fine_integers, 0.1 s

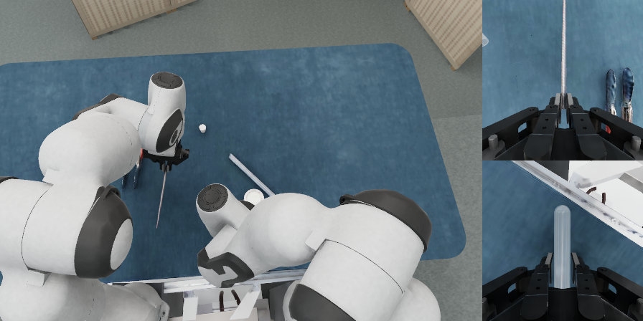R 172 -24 27, -16 -14 -98, -59 81 -2, 21. L 386 173 89, -29 15 -95, 9 99 13, 6. Camera 15 -27 1162, 34 -1 -94, -1 -100 1
17243,-2429,2722,9119,-27947,1266,2072,38586,17251,8908,-1068,-28324,-2024,613

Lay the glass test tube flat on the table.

17109,-2167,3468,9039,-27779,1121,0,38676,18091,10383,-226,-28329,-2301,0
